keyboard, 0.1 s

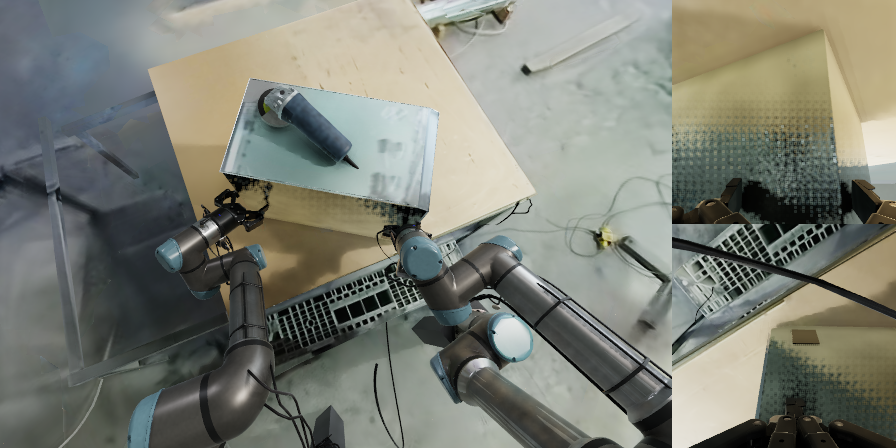R 191 878 254, 9 88 46, -98 0 19, 0. L -244 934 371, 57 43 70, -78 1 63, 88. Camera 1075, 0 96 29, 100 0 0

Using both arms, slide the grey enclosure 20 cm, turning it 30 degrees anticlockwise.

R> d4 r2 w3 L> d3 r2
